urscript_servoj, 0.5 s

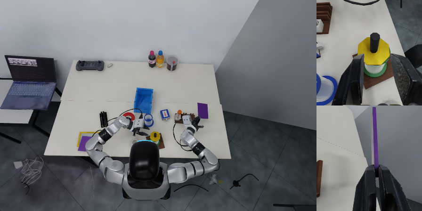R joints -31 -73 35 -23 60 43 -66, 345 -308 156, 83 -54 -16, -25 -61 76, 5. L joints -60 57 -45 -11 -47 28 -58, 249 6 156, -13 -84 -53, -99 15 2, 31. Camera -102 -35 1129, 48 -2 -88, 0 -100 2
servoj([-0.5364, -1.2661, 0.6141, -0.4002, 1.0421, 0.7564, -1.1511]) # right
rq_move(240) # right
servoj([-1.0532, 0.9908, -0.7829, -0.1956, -0.8223, 0.4895, -1.0187]) # left
rq_move(160) # left

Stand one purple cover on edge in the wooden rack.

servoj([-0.6262, -1.3313, 0.3903, -0.3029, 1.4651, 0.8241, -0.9501]) # right
rq_move(255) # right
rq_move(156) # left
